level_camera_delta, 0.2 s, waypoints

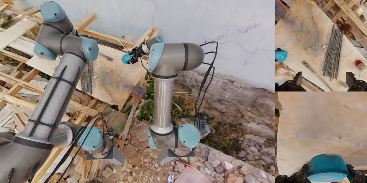R -95 887 829, -76 65 4, -6 0 -100, 77. L -329 574 609, -8 93 37, -95 4 -30, 88. Camera 965, -2 86 51, 100 2 0

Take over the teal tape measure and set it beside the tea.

R429444474500522500460 L508553589481458488500
